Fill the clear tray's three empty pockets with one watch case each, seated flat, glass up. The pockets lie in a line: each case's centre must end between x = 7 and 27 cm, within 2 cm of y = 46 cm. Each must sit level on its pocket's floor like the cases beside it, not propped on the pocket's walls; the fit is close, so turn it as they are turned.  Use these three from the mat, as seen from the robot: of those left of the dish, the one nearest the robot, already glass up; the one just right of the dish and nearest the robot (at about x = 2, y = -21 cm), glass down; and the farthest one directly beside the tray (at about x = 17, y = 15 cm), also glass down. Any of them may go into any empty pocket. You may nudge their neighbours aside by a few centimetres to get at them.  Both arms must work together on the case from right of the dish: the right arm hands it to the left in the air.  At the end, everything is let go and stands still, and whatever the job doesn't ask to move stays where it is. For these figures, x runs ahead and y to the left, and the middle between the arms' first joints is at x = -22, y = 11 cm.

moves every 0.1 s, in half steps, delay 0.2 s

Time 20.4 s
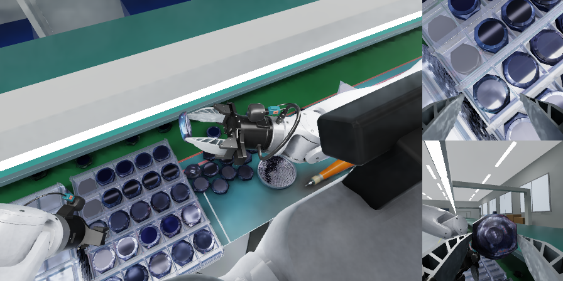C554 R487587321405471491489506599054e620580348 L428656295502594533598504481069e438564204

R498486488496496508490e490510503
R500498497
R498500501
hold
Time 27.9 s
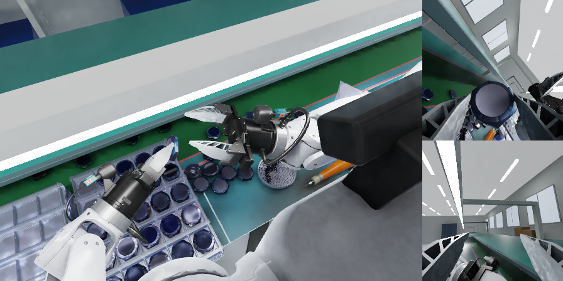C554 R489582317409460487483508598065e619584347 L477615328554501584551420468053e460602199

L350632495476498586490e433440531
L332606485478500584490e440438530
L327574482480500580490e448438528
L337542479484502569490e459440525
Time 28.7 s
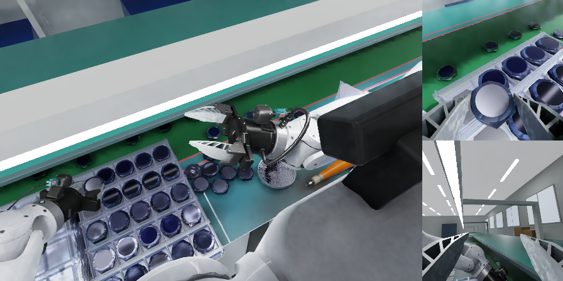C554 R489582317409460487483508598065e619584347 L418654324510566574598505483053e437581209

L496502498
L503504498
L500504497
hold
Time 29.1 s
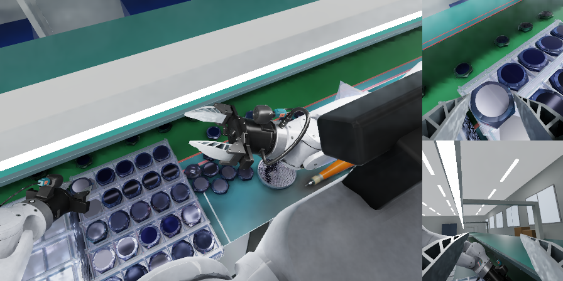C554 R489582317409460487483508598065e619584347 L413653324504568573598513482053e436578210

hold
R493514503501502494500e498500501
R476554514499502480500e489496509
R457606527499504460500e475492517
R449652538503504443500e463486524
R457684549506504434500e454480529
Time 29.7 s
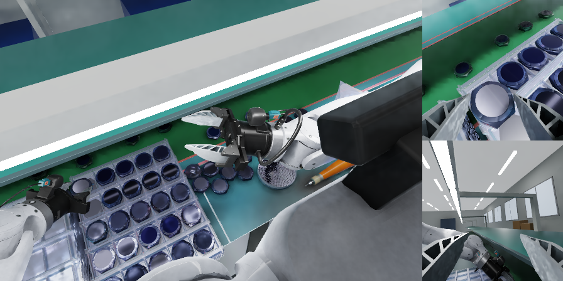C554 R486590319405471489485511598065e617584348 L413654323504568573598513482053e436578210

R476704560507506425500e448474531
R502708570509506421500e445468531
R528692580513506423500e446462528
R547666588515506429500e450460524
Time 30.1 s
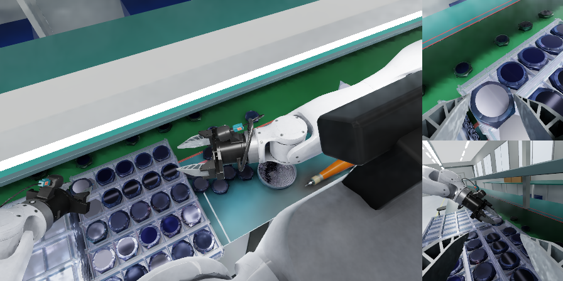C554 R480630329403522493496514599065e609580353 L413654323504568573598513482053e436578210

R557628585514508440500e457464519
R553588573511506456500e467468513
R533548548507504474500e479480509
R512516524504502489500e490490503
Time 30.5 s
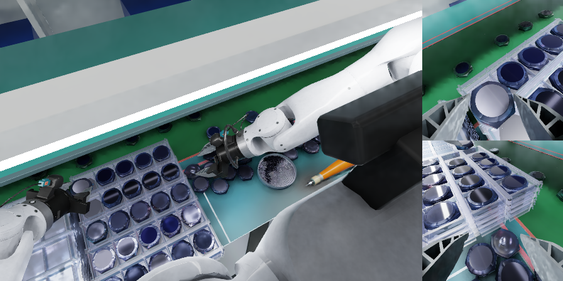C554 R491662345424565500506507600065e601573358 L413654323504568573598513482053e436578210

R502504509
R501502504
hold
hold
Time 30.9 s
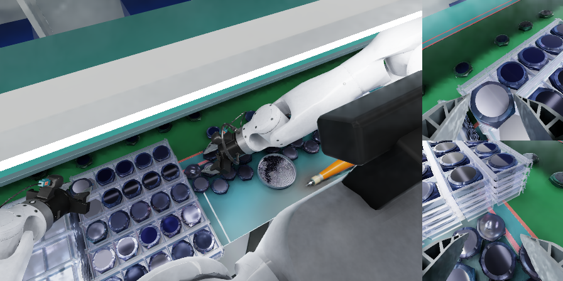C554 R493666349430571502508504600065e598571358 L413654323504568573598513482053e436579210

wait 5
R494506499502500496496 L495506509
R490512497502500493500 L491514517497500500490
R485514494501500492500 L490512526497498500490
R483514495499500493500 L488506530498498501490
R484512492501500494500 L491508527
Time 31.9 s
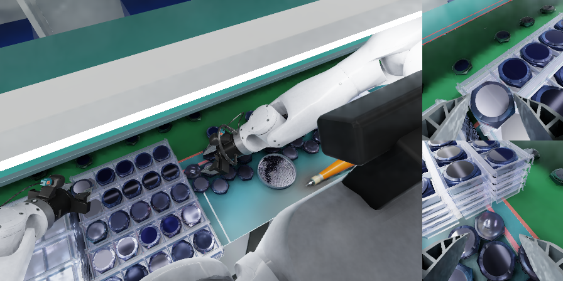C554 R493668349433574504508503600062e596571359 L412657325504570572598513482053e436582212

R485514494501500492500 L494506518
R485516491500500490500 L498506507
R482514494501500492500 L500504503
R484512492501498494500 L502504503
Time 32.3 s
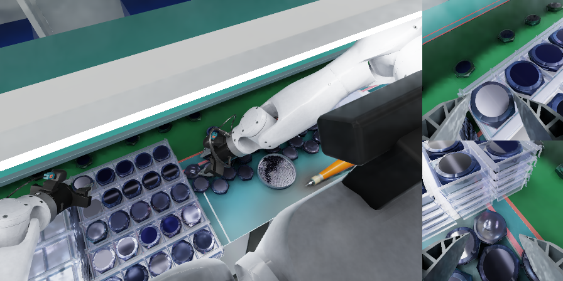C554 R490671349437578504509502600062e590572359 L410659328503570571598513482053e437588215

R485512491501498494500 L501502504
R492508493
R491506495500500497500 L504498505
R492508496 L508498507
